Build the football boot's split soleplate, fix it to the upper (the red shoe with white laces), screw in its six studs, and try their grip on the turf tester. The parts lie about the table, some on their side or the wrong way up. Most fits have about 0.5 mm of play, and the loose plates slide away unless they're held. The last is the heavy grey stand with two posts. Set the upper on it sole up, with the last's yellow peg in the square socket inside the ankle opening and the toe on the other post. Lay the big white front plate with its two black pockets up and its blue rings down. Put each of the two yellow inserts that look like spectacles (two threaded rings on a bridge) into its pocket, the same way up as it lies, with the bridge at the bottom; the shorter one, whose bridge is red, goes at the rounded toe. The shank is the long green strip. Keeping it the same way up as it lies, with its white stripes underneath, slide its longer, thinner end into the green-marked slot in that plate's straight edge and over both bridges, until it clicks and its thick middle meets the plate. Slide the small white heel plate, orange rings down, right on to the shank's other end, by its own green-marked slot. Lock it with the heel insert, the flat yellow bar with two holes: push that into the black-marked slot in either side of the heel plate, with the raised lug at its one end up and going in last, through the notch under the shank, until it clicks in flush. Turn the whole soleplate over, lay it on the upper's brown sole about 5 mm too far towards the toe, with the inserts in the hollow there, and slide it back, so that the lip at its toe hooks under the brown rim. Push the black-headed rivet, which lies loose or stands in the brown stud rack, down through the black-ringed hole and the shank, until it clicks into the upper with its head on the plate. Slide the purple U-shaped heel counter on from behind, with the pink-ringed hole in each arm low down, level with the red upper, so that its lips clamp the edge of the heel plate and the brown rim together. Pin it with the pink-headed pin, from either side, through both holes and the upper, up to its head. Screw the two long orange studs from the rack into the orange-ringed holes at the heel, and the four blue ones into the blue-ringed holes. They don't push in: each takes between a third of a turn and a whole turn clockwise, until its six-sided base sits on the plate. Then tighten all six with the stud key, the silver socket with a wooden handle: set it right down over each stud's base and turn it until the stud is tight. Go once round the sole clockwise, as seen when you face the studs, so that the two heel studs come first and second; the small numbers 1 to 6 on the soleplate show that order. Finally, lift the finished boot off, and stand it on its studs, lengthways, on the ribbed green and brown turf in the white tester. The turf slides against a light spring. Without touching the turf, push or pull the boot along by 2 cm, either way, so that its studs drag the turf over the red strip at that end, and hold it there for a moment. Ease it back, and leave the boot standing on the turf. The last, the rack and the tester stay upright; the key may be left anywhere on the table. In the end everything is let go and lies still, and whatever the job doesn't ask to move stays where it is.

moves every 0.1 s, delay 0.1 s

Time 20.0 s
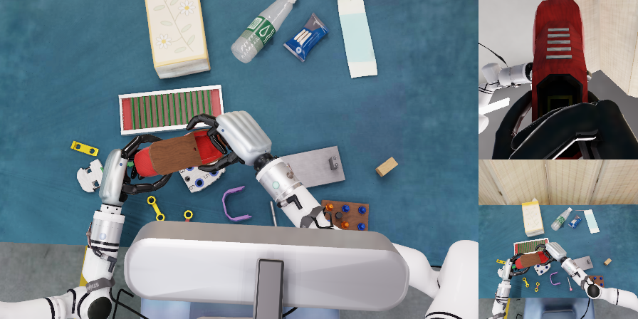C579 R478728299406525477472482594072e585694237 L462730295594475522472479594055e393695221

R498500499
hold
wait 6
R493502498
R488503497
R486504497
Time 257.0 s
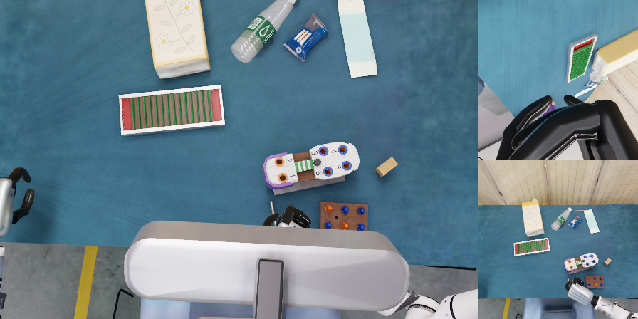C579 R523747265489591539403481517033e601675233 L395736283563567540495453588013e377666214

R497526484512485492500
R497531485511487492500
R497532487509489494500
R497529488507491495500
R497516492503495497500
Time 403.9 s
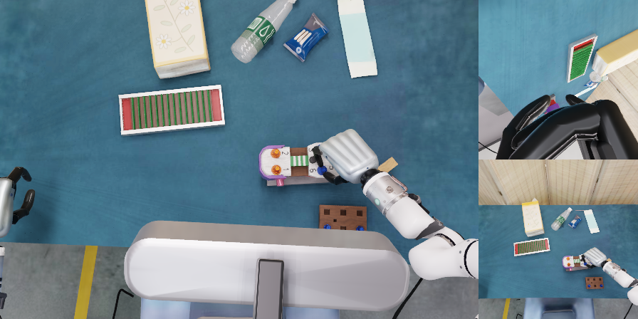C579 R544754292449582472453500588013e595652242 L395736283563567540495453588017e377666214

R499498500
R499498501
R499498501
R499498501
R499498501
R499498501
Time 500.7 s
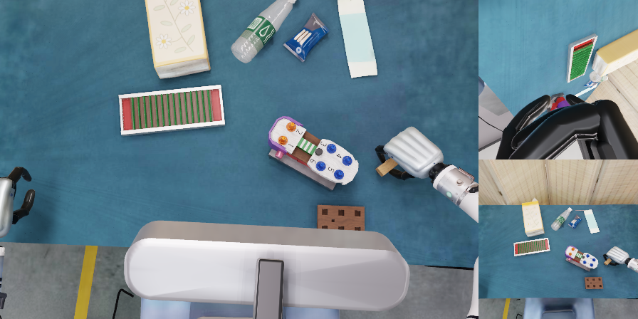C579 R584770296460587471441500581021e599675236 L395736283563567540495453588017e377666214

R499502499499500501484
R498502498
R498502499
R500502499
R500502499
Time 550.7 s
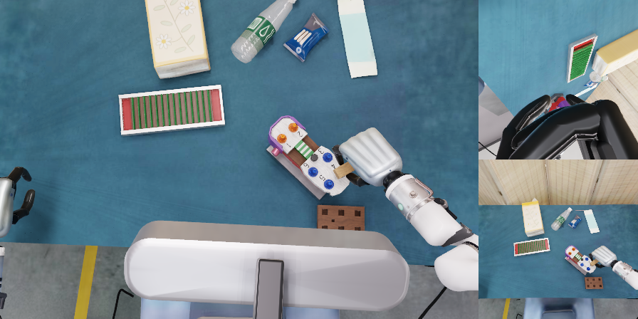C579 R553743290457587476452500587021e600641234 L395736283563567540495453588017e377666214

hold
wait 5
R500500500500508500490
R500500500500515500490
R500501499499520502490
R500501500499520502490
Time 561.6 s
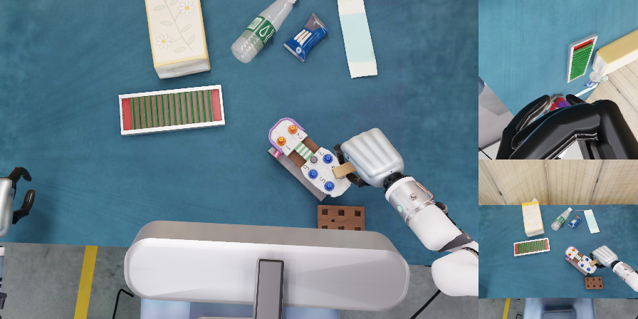C579 R553739289455586478457501590021e601638232 L395736283563567540495453588017e377666214

R496492503
R496496502
R497496503
R498496503
R499497503
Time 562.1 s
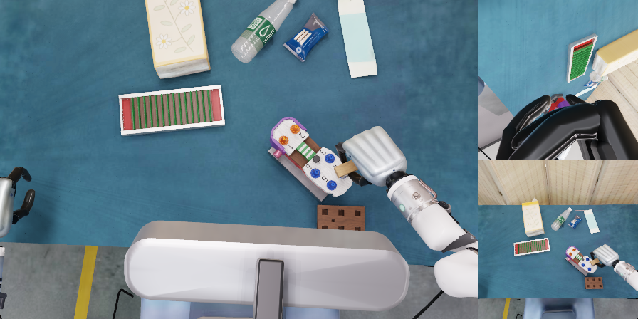C579 R553737289455587478457501590021e600635231 L395736283563567540495453588017e377666214

R499497503
R498497502
R498497502
R499498501
R500498501
hold
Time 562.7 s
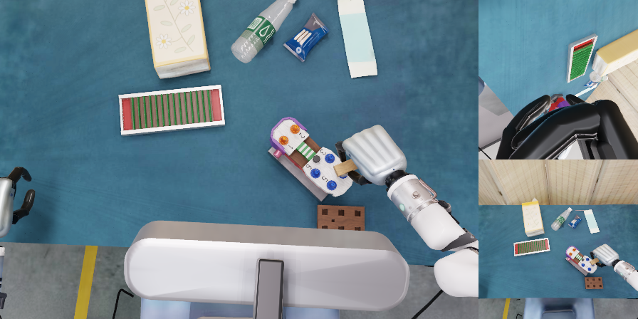C579 R553736290455587479457500590021e600636231 L395736283563567540495453588017e377666214

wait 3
R502504500501505503490
R505508500502511505490
R507513498501515505490
R507512498501514505490
R505508498501510504490
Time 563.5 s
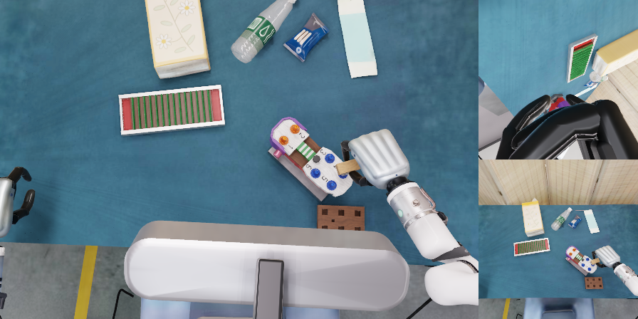C579 R554738290449585487468495595021e602640232 L395736283563567540495453588017e377666214

R503508498500505502490
R501508499
R501506499499500500508
R501503499
R500502499
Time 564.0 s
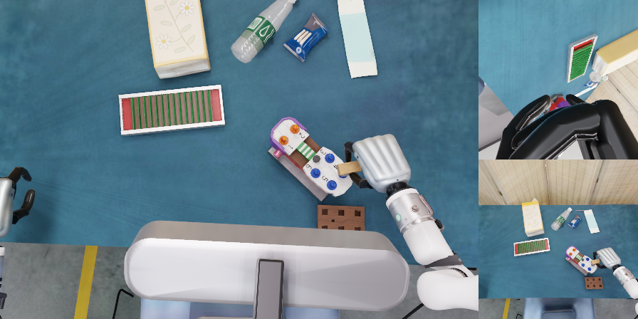C579 R555741290445583493477493597021e603646232 L395736283563567540495453588017e377666214

R501502499
R501502499
R501502499500500500514
R500501499500500500512
hold
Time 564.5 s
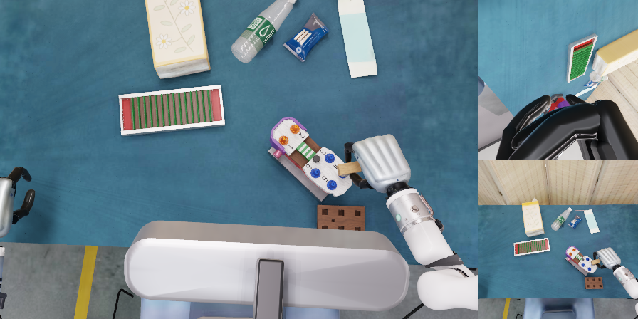C579 R555741290445583493476493597022e603646232 L395736283563567540495453588017e377666214

hold
hold
hold
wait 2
R499503499498503497500
R498506499496505494500
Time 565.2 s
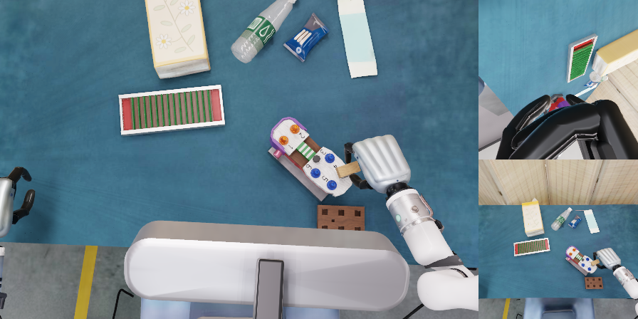C579 R556742290446584493477494597023e603646233 L395736283563567540495453588017e377666214

R496505499495505495500
R498502500498503498489
R499500501500501500489
R500500501500500500495
hold
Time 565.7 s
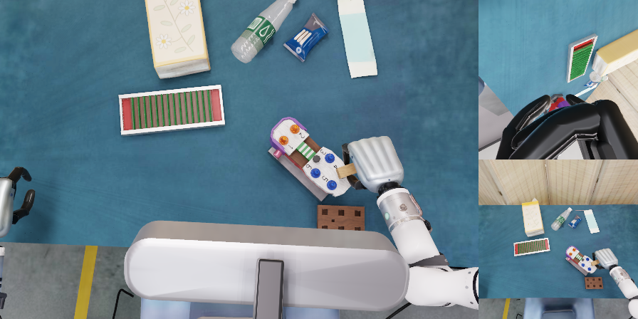C579 R555743289450586491482499598021e599646237 L395736283563567540495453588017e377666214

hold
hold
R500500500500500500484
R500500500500500500484
R500500500500500500484
hold
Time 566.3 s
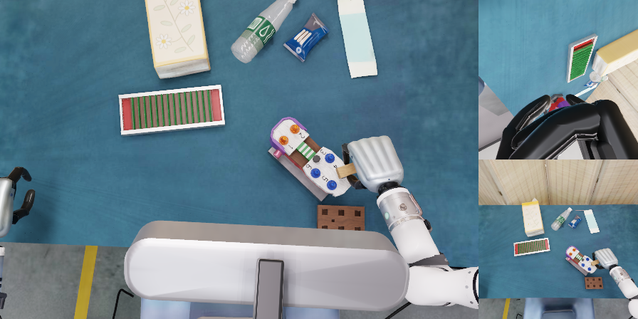C579 R555743290450586491482499598021e599646237 L395736283563567540495453588017e377666214

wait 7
R500500500500508500490
R500500500500516500490
R500500500500520500490
R501500500500520500490
R501500500500512500490
R502500501500504500490
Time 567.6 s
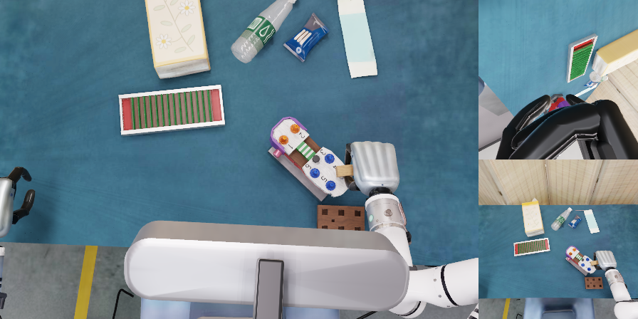C579 R554743289450586504507500600021e594653244 L395736283563567540495453588017e377666214

R502500501
R502500501
R502500501
R502500501
R502500501
R502500501
R502500501
R502500501
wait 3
R502500501501497500490
R502500501501492500490
R501500500500494499490
hold
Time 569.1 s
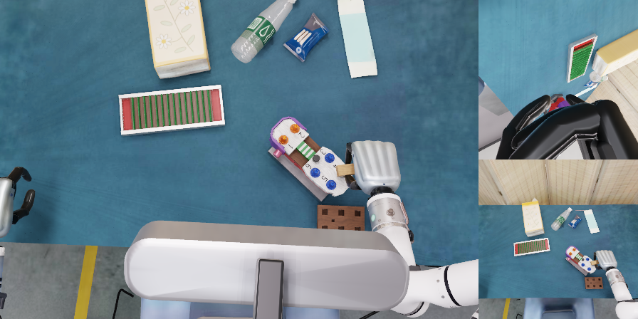C579 R555743290449586502503499600021e594652243 L395736283563567540495453588017e377666214

R499495499
R499489499
R500482500
R499479500
R498485500500491500490
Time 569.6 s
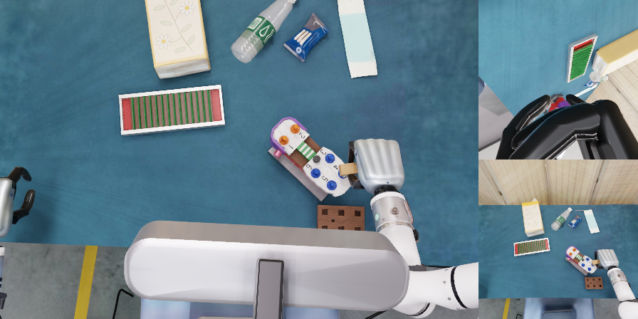C579 R555739290450587502503500600021e595647241 L395736283563567540495453588017e377666214

R497494500500484501490
R500499498500481500490
R499499497500480499490
R499499497500480499490
R500500497500480499490
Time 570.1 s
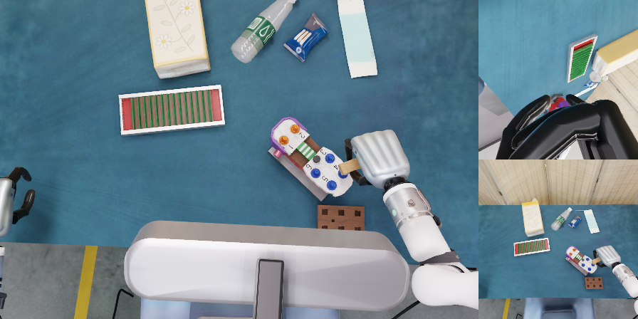C579 R554736290450586490480499598021e599637233 L395736283563567540495453588017e377666214

R500500497500480498490
R500500497500479497490
R500500497500479498490
R501501497501479497490
R500502497501478497490
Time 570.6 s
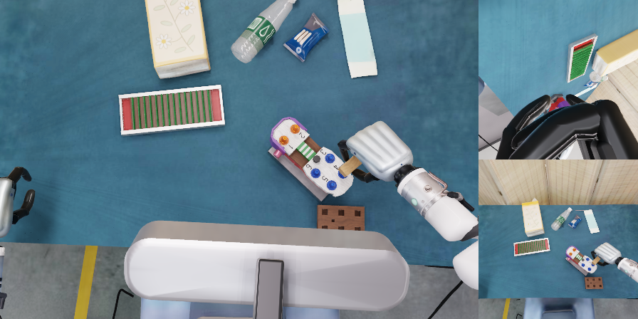C579 R555735290455585473447499585021e603636228 L395736283563567540495453588017e377666214

R497502497501478498490
R497502497501478498490
R497502496501479499490
R497505496501480499490
R496508495500482499490
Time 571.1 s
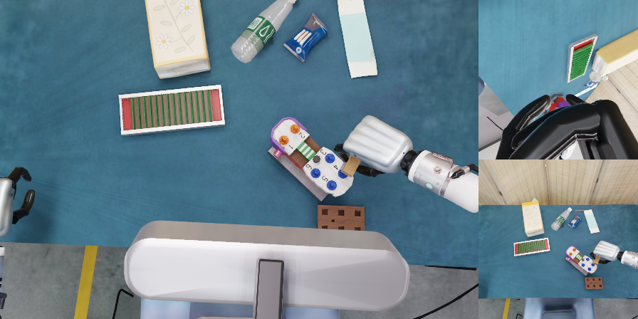C579 R555735291468586461421499562021e599639234 L395736283563567540495453588017e377666214

R496506495499489499490
R497503495499495500490
R499502497
R499502497
R499502497
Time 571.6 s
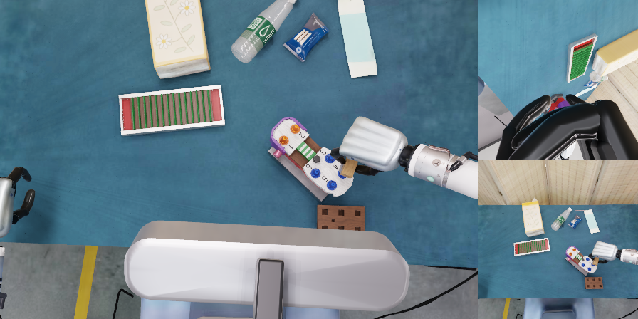C579 R554736291474587457414500551021e597642238 L395736283563567540495453588017e377666214

R499502497
R500501498
R500501498
hold
hold
